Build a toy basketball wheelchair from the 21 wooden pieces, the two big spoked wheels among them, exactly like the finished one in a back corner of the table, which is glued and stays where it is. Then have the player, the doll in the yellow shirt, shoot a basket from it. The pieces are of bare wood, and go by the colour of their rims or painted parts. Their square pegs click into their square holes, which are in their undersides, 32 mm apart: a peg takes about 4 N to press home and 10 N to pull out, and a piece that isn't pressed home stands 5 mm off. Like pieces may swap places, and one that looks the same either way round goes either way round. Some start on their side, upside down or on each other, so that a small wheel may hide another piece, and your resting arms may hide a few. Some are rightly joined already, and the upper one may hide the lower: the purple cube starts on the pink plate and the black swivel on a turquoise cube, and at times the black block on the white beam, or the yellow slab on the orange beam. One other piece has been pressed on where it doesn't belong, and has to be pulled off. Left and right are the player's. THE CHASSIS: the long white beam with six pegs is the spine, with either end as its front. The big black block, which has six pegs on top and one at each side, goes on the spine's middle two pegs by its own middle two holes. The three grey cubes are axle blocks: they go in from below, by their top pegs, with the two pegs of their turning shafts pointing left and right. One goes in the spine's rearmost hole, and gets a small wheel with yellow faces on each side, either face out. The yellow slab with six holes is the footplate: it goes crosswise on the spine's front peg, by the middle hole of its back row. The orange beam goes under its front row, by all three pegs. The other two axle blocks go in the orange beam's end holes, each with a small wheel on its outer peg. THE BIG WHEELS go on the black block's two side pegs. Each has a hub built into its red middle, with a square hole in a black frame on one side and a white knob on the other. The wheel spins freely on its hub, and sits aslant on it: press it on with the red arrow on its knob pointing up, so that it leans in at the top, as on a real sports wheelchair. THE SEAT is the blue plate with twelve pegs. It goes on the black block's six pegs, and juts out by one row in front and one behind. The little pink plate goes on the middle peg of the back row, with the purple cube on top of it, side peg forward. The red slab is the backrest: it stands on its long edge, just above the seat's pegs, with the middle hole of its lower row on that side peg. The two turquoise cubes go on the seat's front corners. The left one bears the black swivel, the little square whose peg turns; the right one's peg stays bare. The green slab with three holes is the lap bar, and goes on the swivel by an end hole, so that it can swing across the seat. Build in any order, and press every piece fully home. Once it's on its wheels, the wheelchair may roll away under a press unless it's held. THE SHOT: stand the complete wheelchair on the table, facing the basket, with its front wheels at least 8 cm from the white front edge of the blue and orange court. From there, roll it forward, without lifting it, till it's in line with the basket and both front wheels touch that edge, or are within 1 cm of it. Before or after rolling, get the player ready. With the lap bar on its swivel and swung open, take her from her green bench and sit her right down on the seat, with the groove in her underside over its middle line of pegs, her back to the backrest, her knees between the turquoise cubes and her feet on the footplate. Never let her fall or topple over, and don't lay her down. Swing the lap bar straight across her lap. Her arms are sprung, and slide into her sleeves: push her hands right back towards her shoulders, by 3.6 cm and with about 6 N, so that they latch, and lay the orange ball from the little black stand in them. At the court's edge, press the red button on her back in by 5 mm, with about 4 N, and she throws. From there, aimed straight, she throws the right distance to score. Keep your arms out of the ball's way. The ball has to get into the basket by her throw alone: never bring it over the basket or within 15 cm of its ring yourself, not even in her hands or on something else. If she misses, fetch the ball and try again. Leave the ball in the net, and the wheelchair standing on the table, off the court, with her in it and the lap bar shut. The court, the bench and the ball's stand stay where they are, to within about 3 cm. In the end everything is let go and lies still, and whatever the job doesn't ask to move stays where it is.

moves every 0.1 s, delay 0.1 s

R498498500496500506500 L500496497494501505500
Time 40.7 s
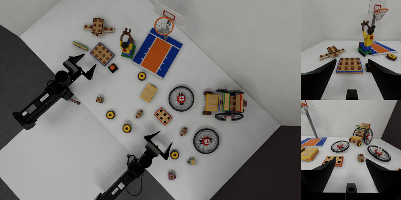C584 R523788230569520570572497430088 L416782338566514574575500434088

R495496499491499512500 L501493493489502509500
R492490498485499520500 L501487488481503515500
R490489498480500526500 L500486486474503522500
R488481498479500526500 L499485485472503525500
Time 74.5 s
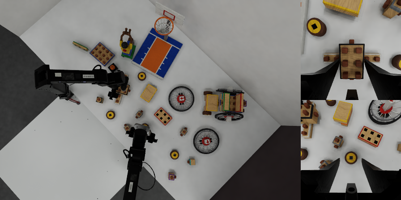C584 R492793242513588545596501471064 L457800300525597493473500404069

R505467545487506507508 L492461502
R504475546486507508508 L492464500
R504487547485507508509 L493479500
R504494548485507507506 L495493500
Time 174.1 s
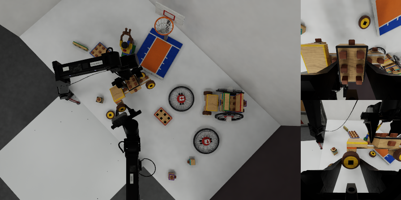C584 R462771270462552576586490550051 L478768299527591467588491547063

L501499498
L500499498
L500499498
L500499498
L500499498
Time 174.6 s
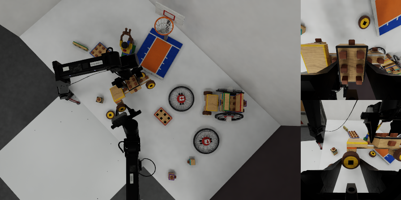C584 R462771270462552577587491549051 L478768300527591467588491547063

L500500498
L500500497
L500499497
R502498498 L500499498
R504496495
R503498496
R501500498 L500501502
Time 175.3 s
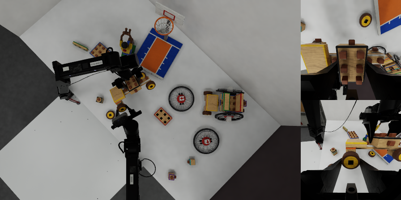C584 R463770269462551577587491549051 L479767298527589465587492548063

R501501500 L499502505
R500501501 L499502504
R501501502 L499502504
R503501502 L499502503
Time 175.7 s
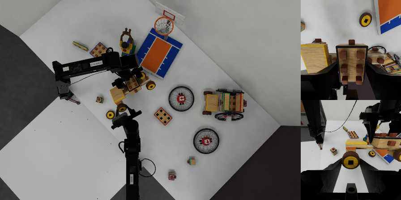C584 R463771270462552577587491549051 L479767298527590465587492548063

R502501500 L500501502
R501501498
R499501497
R498500497
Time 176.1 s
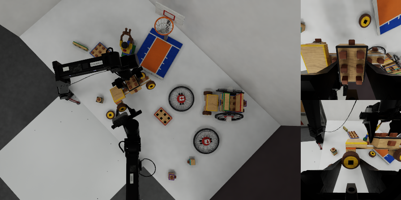C584 R463771270462551577587491549051 L479768299527590466587492548063

R498499499
R499498500
R500498500
R502497501
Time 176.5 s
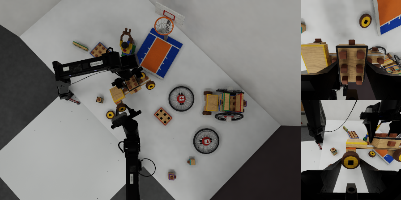C584 R462771270463552577587490549051 L478768299527590466587492548063

R501499501
R500501500
hold
hold
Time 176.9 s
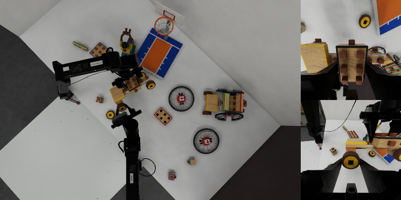C584 R463771270463552577587490548051 L479768299527590467587492548063

hold
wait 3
R498503501 L501497494497501499490
R498505502 L501494490495501498490
R498506502499499500490 L502492487494502498490
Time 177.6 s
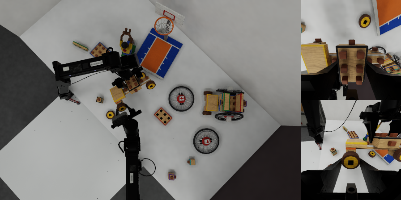C584 R462772270462551577587490549051 L479768299527590466588491547063

R498506502 L502491484493502497490
R498506502 L502489482491502497490
R498507501498500500490 L503488480490502497490
R499507501 L503486478489502497490
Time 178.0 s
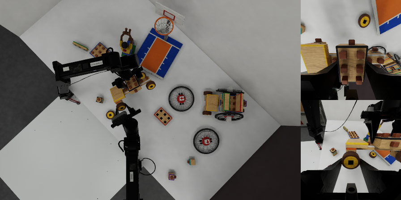C584 R462772271462551577586490549051 L479767299527590466588491546063

R499507501 L503486477488502496490
R499508501497502499490 L503487477488502497490
R499507500498503498490 L503487477488502497490
R500507499496502498490 L503487476488501497490
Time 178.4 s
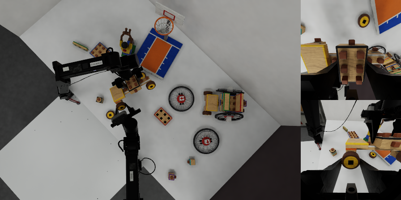C584 R461772272463551578587489548051 L479767299527590467588490546063

R500507499494500499490 L503487476487501497490
R500507499494498501490 L504487477487501497490
R500507499496497502490 L504487476487501497490
R499507498498497502490 L503487475487501497490
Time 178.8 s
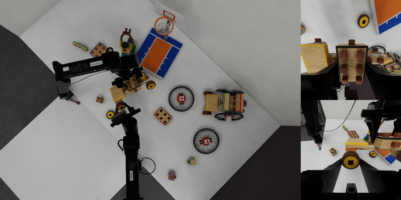C584 R462772272462553576586491550051 L479767299527591467588490546063

R498507498500497502490 L503486475487501497490
R498507498501500501490 L503486475487502496490
R498506498502502500490 L503486475487502496490
R498506499499503498490 L503486475487502496490
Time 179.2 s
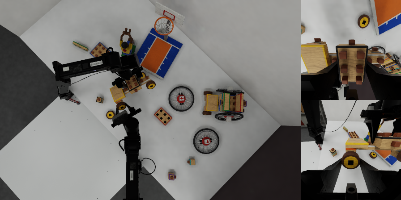C584 R462773272461550577586491550051 L479767299527591467588490546063

R499506500496503497490 L503487477487502497490
R500506499495501499490 L503487477487502497490
R500506499495499501490 L503487477487501497490
R500507499496499501490 L503488477487501497490
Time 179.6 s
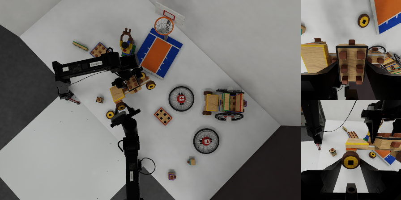C584 R462772272463551578587489549051 L479767299527591467588490546063

R500507499497499500490 L503488477487501497490
R499507499 L503488477487501497490
R499507499 L503488477487501497490
R499506499 L502488477487501497490
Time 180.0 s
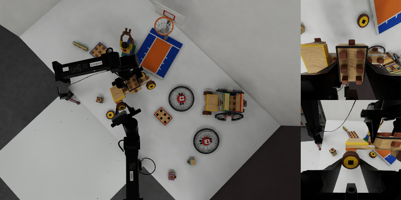C584 R462773272462551577587490549051 L479767299528590468588489546063

R499506499 L502488476487501497490
R498506499 L502487477487501497490
R499506499 L503487477487502497490
R499506499 L503487477487502498490
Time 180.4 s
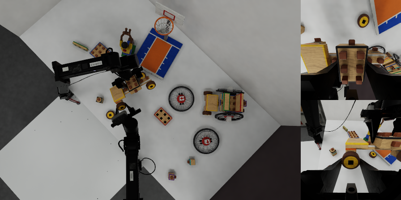C584 R462773272462551577587490549051 L479767299528590468588489546063

R499503498 L502490482489501498490
R500502497 L501494486491500499490
R501501496498500500490 L501495489492500499490
R501500497 L500497491494500499490
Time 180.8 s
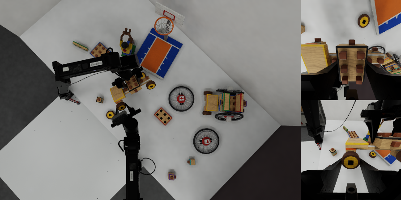C584 R462772271462551577587490549051 L479767299528590467588490547063

R501500497 L500499495496500499490
R501499498500500500490 L499500498498500500490
R501498498 L499501501
R501498498 L498503504501500501490
